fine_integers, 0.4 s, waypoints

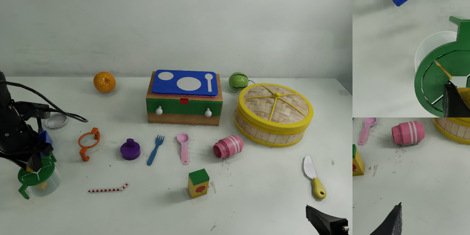R 185 -251 169, 80 20 -57, 23 -97 -1, 100. L 329 339 87, 0 0 -100, -22 -98 0, 18. Camera 12 19 520, 74 -1 -67, -1 -100 1
18468,-25072,16901,-26660,-3088,-13900,9960,32948,33929,8739,-31199,3466,-44,1785

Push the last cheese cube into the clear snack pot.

18449,-25071,16889,-26650,-3086,-13897,9960,32961,33960,4770,-31244,3243,71,1508
